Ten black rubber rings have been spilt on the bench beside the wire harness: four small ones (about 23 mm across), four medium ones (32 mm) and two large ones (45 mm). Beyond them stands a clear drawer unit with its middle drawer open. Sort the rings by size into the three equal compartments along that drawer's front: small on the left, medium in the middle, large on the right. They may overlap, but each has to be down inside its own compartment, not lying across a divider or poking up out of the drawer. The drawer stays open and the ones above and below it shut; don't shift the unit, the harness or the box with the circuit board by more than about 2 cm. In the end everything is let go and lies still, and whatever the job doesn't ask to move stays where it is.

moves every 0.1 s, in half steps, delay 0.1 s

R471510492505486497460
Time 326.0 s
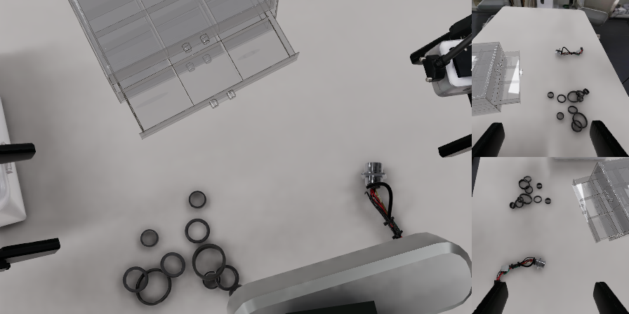C576 R548665302440579488477498597088e617630257 L452666277582552525531496405088e414640199

R444518484512470495460
R417522476519448491463e474486567
R406528472526436489482e459480588
R411530476529430488493
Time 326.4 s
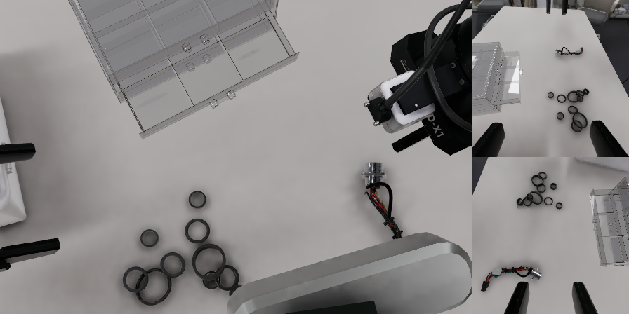C576 R538669299446582481456492590043e614630263 L452666277582552525531496405088e414640199

R415528477527430487500
R417528478527432487500e418486580
R421528479527432487500e415476577
R426532482527432487500
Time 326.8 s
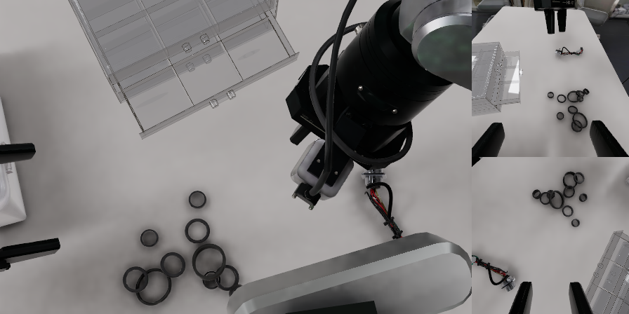C576 R518677293469592477414483547037e596628282 L452666277582552525531496405088e414640199

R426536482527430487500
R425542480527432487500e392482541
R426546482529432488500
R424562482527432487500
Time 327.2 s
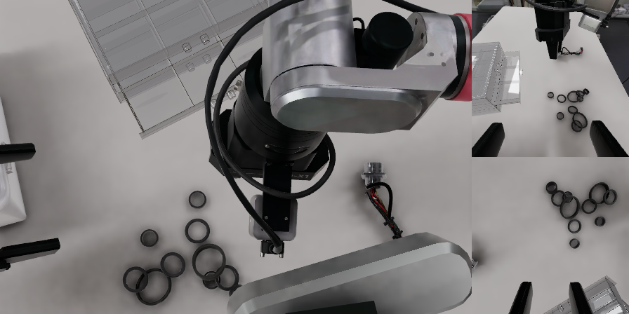C576 R502685289488598485401487495037e574626291 L452666277582552525531496405088e414640199

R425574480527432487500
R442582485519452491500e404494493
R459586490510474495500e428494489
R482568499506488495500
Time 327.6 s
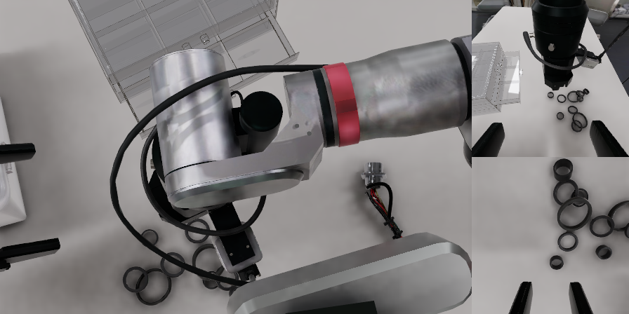C576 R488702285499600498411498454037e553626291 L452666277582552525531496405088e414640199

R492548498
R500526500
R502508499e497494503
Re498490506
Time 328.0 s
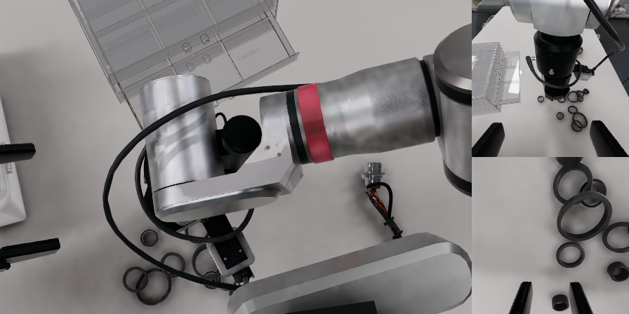C576 R487710285500600499413500451037e548628288 L452666277582552525531496405088e414640199

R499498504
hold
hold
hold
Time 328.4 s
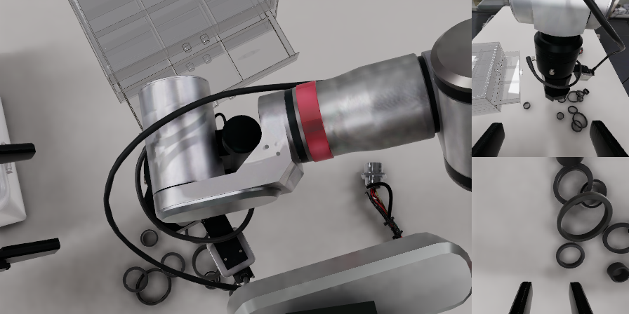C576 R487710285500600500413500451037e548627289 L452666277582552525531496405088e414640199

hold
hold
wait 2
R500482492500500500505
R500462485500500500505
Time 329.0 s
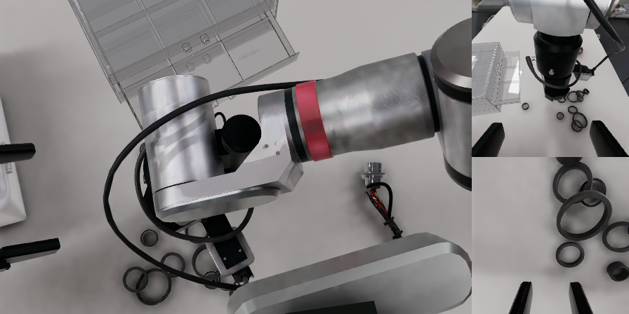C576 R487710284500600500412500452037e548627289 L452666277582552525531496405088e414640199

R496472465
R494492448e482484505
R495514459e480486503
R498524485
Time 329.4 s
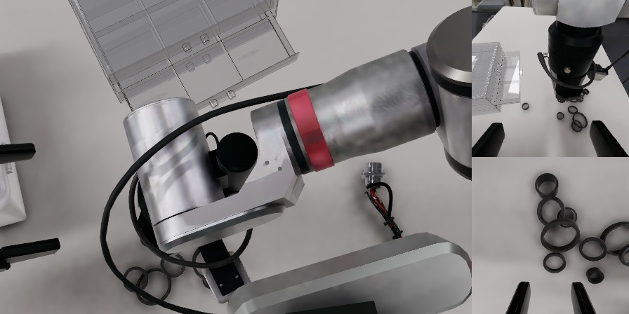C576 R486706277500600499412500452041e547624290 L452666277582552525531496405088e414640199

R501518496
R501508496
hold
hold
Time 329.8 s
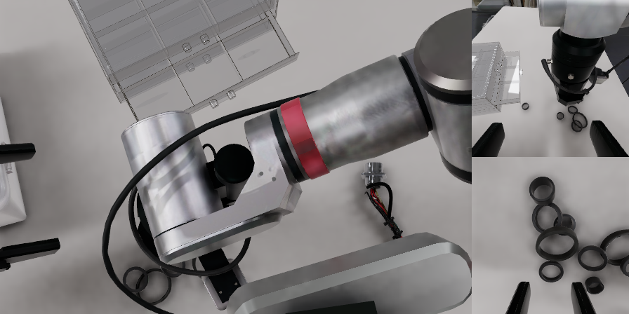C576 R486709276500600500413500452041e545625289 L452666277582552525531496405088e414640199

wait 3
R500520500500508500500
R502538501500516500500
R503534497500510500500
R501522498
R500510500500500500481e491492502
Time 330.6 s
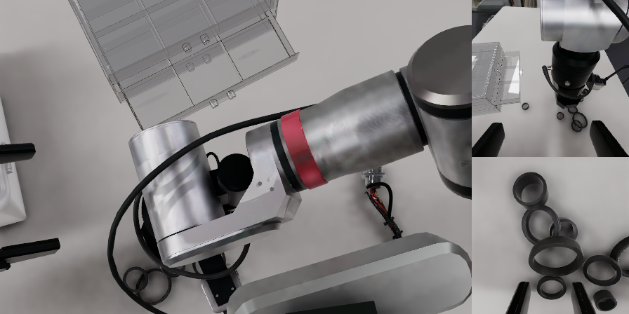C576 R486715276500600500409500458041e545627287 L452666277582552525531496405088e414640199

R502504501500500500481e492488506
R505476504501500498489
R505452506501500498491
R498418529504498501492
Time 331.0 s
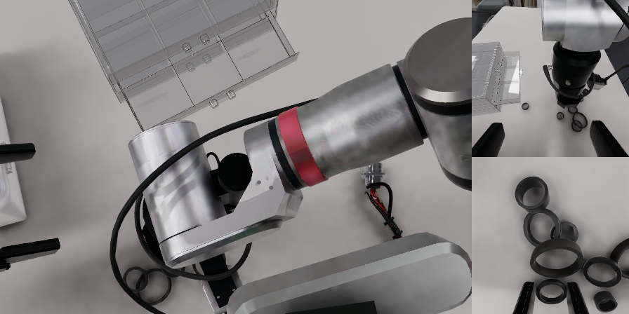C576 R486713275500600500409500458031e545624289 L452666277582552525531496405088e414640199

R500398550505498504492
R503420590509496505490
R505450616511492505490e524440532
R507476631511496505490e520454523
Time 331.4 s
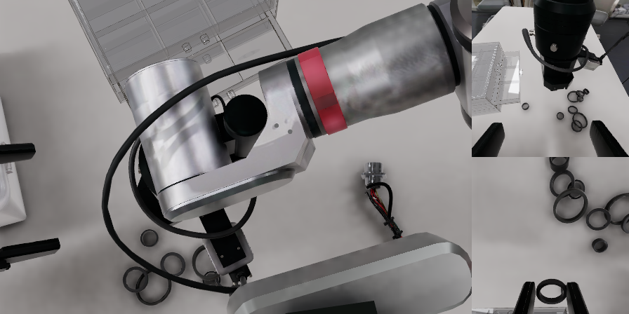C576 R487696289498600504411500454031e549615295 L452666277582552525531496405088e414640199

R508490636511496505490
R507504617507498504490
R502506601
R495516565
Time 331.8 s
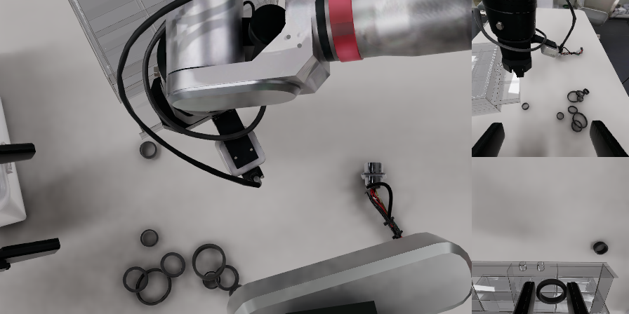C576 R488696315494599510413500451031e551610298 L452666277582552525531496405088e414640199

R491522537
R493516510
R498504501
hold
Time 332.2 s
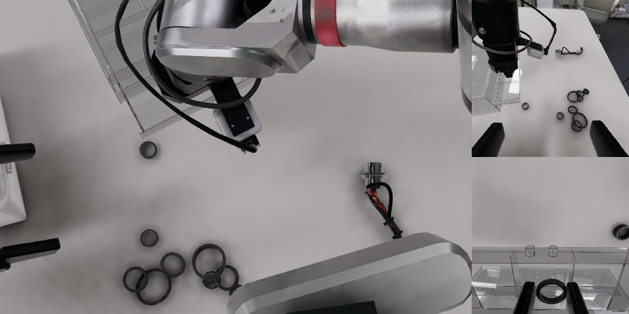C576 R487699322494599510412500452031e547612296 L452666277582552525531496405088e414640199

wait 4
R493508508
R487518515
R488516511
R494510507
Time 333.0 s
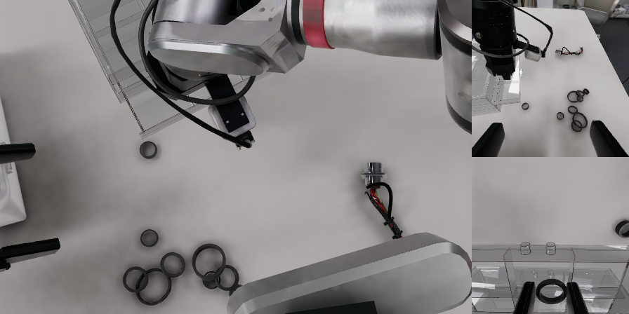C576 R486701324494599510412500452031e545613295 L452666277582552525531496405088e414640199

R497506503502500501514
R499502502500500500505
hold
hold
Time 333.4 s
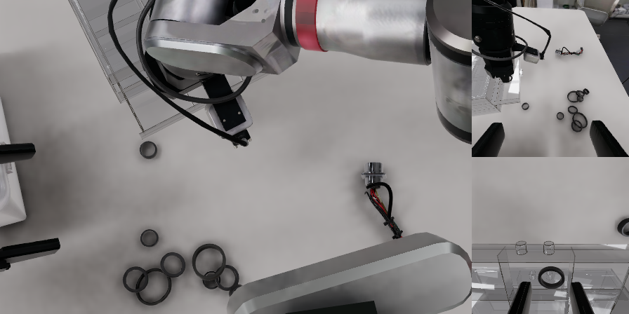C576 R485702325494599510412500452037e543614294 L452666277582552525531496405088e414640199

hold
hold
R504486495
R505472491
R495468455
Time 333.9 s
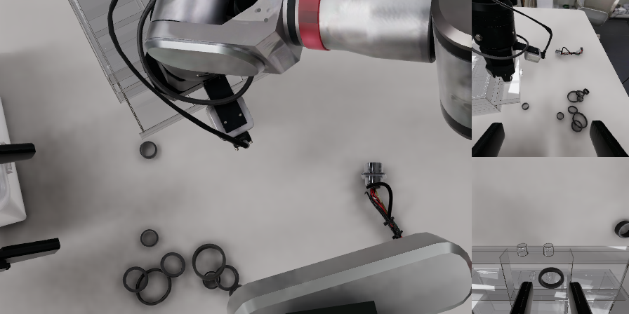C576 R485700324494599509412499452035e544613295 L452666277582552525531496405088e414640199

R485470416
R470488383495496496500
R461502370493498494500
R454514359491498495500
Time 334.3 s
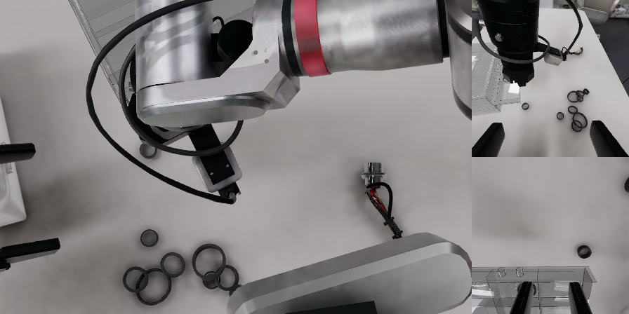C576 R481697304496600507412500453035e544612295 L452666277582552525531496405088e414640199

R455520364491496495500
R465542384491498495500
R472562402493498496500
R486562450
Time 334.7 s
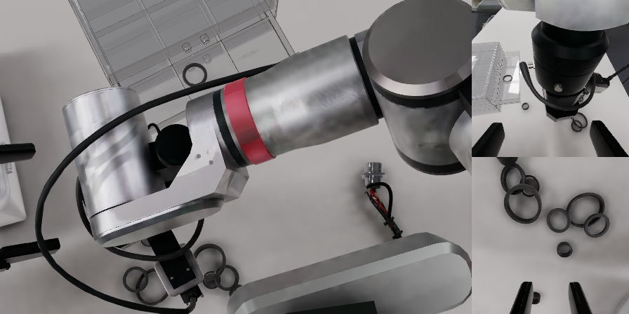C576 R473703278499600501412500452035e533617288 L452666277582552525531496405088e414640199

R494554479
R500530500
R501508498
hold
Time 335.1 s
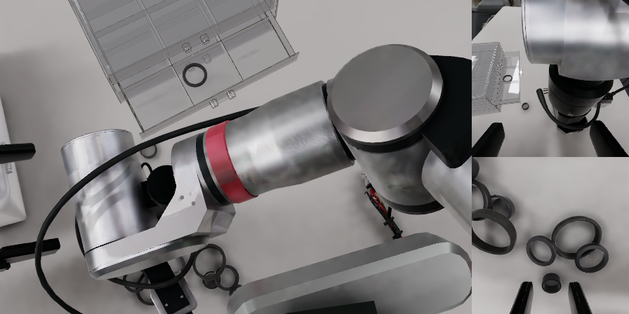C576 R471712273500600500412500452035e530623282 L452666277582552525531496405088e414640199

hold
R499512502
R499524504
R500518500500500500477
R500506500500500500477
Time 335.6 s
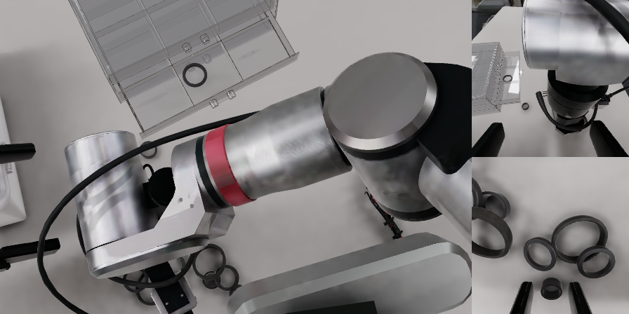C576 R471714273500600500412500452030e529623281 L452666277582552525531496405088e414640199

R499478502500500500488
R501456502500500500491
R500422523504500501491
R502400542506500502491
